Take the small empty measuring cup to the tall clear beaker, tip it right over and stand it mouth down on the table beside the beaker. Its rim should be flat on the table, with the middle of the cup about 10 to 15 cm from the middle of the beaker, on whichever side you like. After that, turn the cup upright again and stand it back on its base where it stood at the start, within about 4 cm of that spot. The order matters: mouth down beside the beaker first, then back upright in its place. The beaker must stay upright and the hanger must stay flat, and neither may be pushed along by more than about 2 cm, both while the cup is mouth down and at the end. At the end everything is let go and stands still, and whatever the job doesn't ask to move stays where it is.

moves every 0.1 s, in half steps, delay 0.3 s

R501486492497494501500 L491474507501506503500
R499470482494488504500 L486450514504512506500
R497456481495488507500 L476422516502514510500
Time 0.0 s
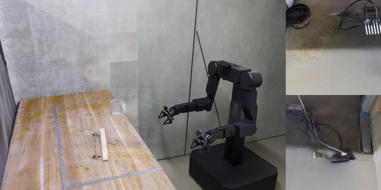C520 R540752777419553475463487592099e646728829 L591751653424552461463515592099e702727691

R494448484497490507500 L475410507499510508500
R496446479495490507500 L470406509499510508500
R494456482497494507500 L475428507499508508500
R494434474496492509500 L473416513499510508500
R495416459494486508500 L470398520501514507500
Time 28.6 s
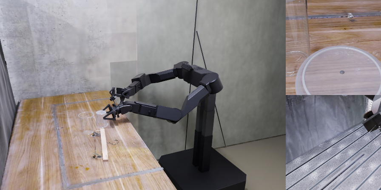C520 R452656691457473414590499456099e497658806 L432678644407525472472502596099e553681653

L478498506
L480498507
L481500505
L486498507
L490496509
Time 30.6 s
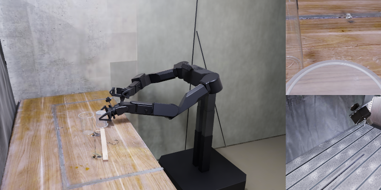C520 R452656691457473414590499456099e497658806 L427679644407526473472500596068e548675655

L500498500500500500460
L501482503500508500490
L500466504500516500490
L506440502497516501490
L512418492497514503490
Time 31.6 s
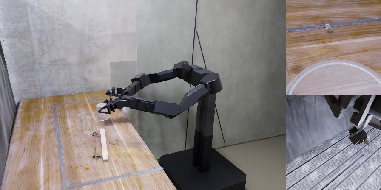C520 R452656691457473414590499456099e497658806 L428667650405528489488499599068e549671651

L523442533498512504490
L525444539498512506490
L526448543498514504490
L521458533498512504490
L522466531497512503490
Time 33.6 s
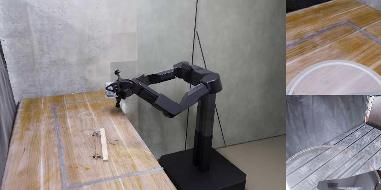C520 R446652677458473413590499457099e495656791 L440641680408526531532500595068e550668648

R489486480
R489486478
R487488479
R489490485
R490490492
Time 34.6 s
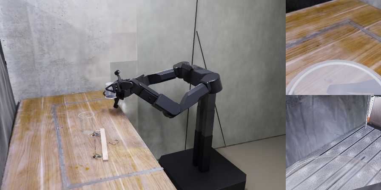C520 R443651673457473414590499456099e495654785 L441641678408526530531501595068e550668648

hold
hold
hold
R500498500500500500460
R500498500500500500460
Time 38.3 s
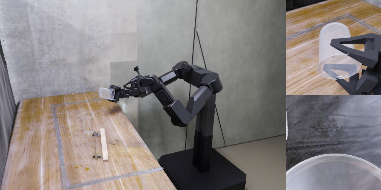C520 R441651672456476414506403524070e500673780 L473632666408526529531501595099e566678634

R502496505452474411490
R500502506454476412490
R494506508455478410490
R491514507457476406490
R494528519484492439490
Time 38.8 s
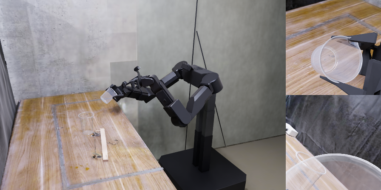C520 R444649671458474413429450549070e506684774 L473632667408526530531501595099e566678634

R500538532513508473490 Le506494492
R515544552522510488490 Le506494492
R523536566521510491490
R512518550510508496490 L503494493
R511526541508506497490 L501494492
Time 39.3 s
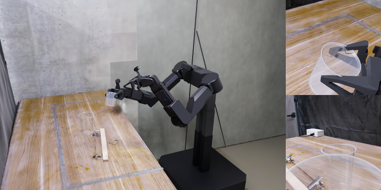C520 R445656673453490412412503547070e513693769 L473633668409526531532499595099e566678634

R514546540514508493490 L500494494
R515554547513508495490 L500498496
R509558541516506493490
R503546529516508493490
R502530522512506496490
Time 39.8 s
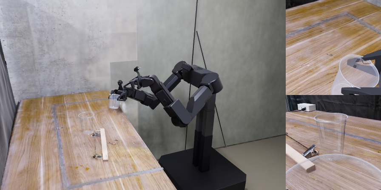C520 R448664681449503414414503551070e517699774 L473632667408526530531500595099e566678634

R506522518509504499490
R505526515507504499490
R503528514510504498490
R502522512512504496490
R500518511512504498490
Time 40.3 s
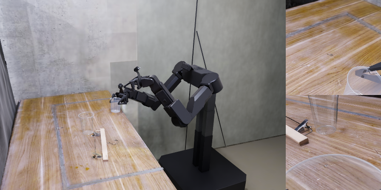C520 R449673685446514417417503555070e520703777 L473633667408526530531500595099e567678634

R501514509510504498490
R501516509510504498490
R503510508509504499490
R503510508506502500490
R502506505
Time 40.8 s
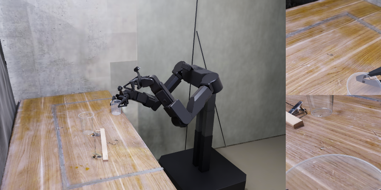C520 R449678686445523420418503557070e520704777 L473633667408526530531500595099e567678634

R500506504
R500508504
R500508504
R500506504
R500506506
R500506506
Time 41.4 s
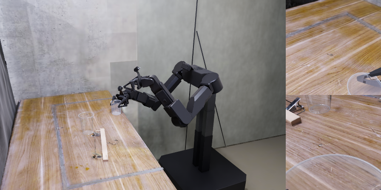C520 R449678687444525421419502558070e520704777 L473633667408526530531500595099e567678634

R500506504
R500506504
R499506502
R499506502
R499504502
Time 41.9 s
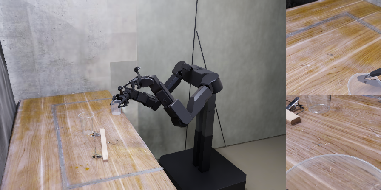C520 R449678687444525421419501558070e520704777 L473633667408526530531500595099e567678634

hold
R499502502501502498531
R500502500501500498531
R501500498500500500527
R499490497497500501508
R497488497
R499488497
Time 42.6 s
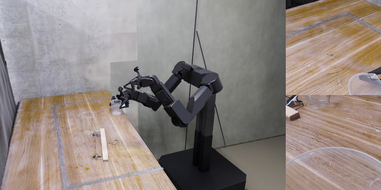C520 R450680688444527422419501559095e521704778 L473632667408526530531500595099e567678634

R499492497
R504488510
R512484522
R524474540
R531466556
R542454567
R549438570
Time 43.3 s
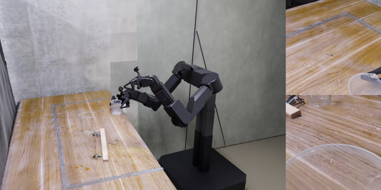C520 R452679690444528422419501558099e522705780 L473632667408526530531500595099e567678634

R546426556495500507500
R539432542495500507500
R524458521
R511476511
R501492507
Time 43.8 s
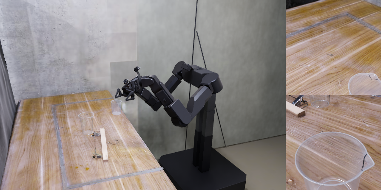C520 R461669703444528422419501558099e524708786 L473632667408526530531500595099e567678634

R501492507
R501494507
R502494505
R501498503
hold
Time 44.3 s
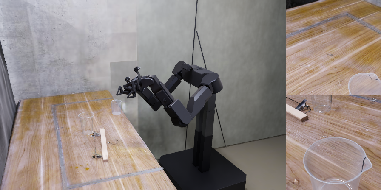C520 R462666704444527422419501558099e524708787 L473632667408526530531500595099e567678634

hold
hold
hold
hold
hold
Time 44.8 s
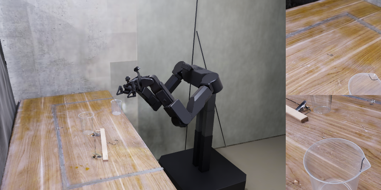C520 R462666705444526422419501558099e524708787 L473632667408526530531500595099e567678634

hold
hold
hold
hold
hold
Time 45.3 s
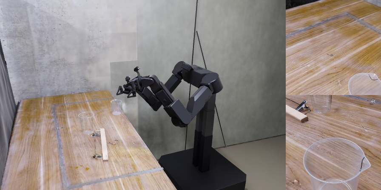C520 R462666705444526422419501558099e524708787 L473632667408526530531500595099e567678634

hold
hold
hold
hold
hold
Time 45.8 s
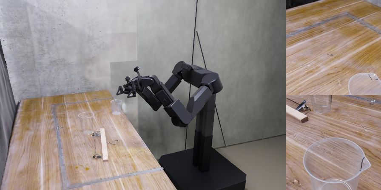C520 R462666705444526422419501558099e524708787 L473632667408526530531500595099e567678634

done
